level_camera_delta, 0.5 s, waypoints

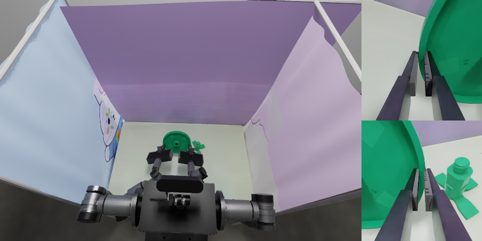R 92 1286 564, 2 50 87, 98 15 -11, 6. L -96 1298 568, 11 58 81, 96 -27 7, 7. Camera 1416, 2 86 52, 100 -2 0

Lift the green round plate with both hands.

R501500500500500499494 L501499500500501501518
